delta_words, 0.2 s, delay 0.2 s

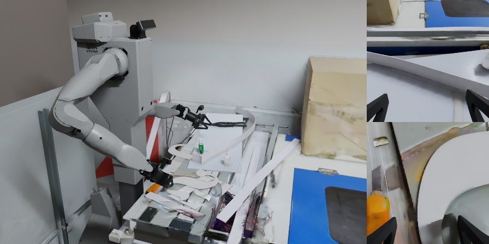R -88 876 1485, 40 71 58, 79 5 -61, 68. L 158 739 1958, 87 36 -33, -34 -2 -94, 89. Camera 890, 0 34 94, 100 0 0

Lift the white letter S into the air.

R right 1 down 3 away 2 tipaway 0 close 3
